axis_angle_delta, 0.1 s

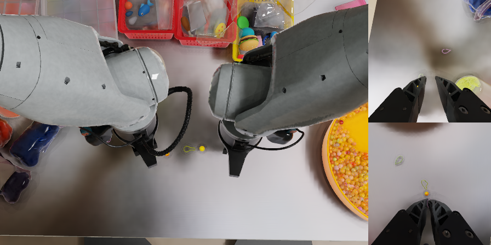R 299 -86 30, -1 -1 -100, -96 27 0, 6. L 322 74 39, 0 0 -100, 96 29 0, 19. Camera 102 19 827, 29 -3 -96, -9 -100 0

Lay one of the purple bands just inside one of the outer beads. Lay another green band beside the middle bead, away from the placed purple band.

right position: 0.1 0.4 -0.5; rotation: 0.01 0.00 1.00 6.4; gripper: 0.0
left position: 0.6 2.4 0.1; rotation: 0.01 -0.01 1.00 8.0; gripper: 1.9
